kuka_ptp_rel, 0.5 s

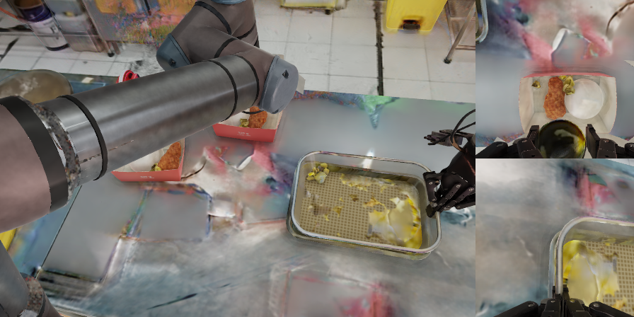R joints 72 -77 115 -107 -81 -20, 438 -264 71, -28 26 -92, 2 96 26, 4. L joints 63 -71 98 -130 -84 -24, 649 155 175, 26 -1 -97, 4 100 0, 56. Camera 71 5 769, 52 19 -83, 20 -97 -9

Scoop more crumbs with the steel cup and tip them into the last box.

R: PTP_REL {A1 -0.05, A2 0.00, A3 0.08, A4 -0.08, A5 0.00, A6 -0.03}
R: GRIP(0.0)
L: PTP_REL {A1 0.38, A2 0.79, A3 -3.06, A4 4.92, A5 -1.34, A6 0.21}
L: GRIP(16.7)
